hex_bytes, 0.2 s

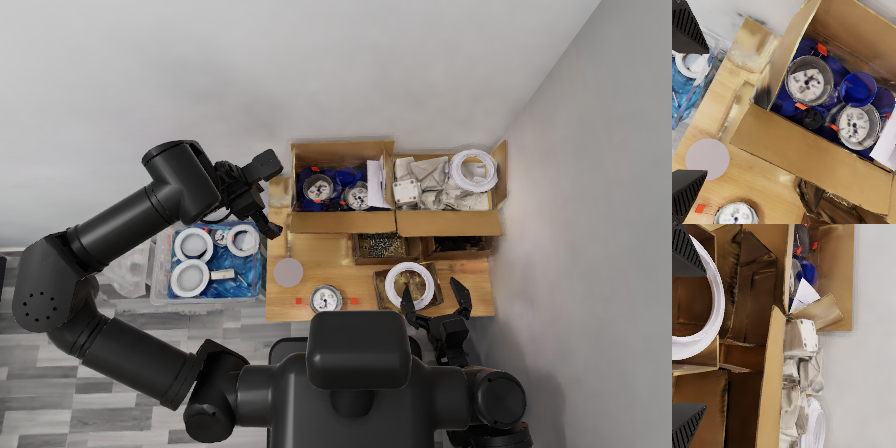R 219 1048 196, -16 39 91, 98 0 18, 108. L -166 943 337, 23 97 12, 45 0 -89, 101. Camera 1176, -1 95 31, 100 1 0

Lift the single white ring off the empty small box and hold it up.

7FA8008008008008000008008008008008008000F2
